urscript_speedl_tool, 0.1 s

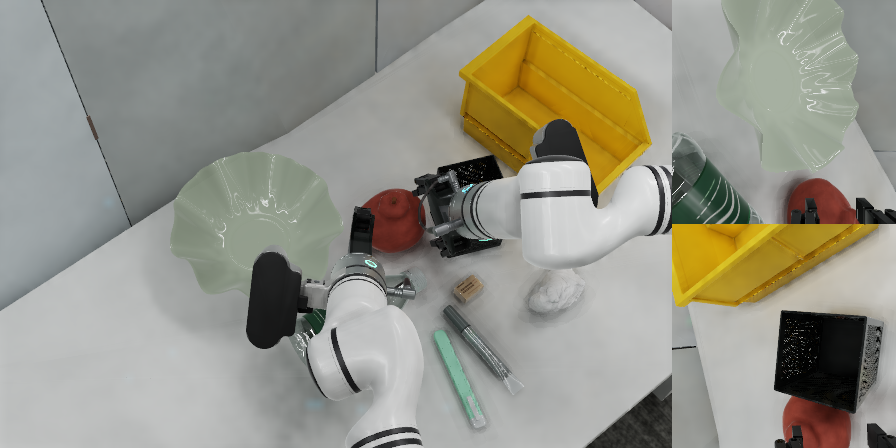R 110 908 534, -22 86 47, 34 51 -79, 55. L 23 917 512, 3 68 73, 13 -73 68, 33. Camera 1011, 0 87 50, 100 0 0

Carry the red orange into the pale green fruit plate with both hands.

speedl(in_tool([0.008, -0.016, 0.016, 0.12, 0.04, 0.20]), a=5) # right
rq_move(30) # right
speedl(in_tool([-0.029, 0.000, 0.034, 0.11, -0.05, -0.25]), a=5) # left
rq_move(121) # left
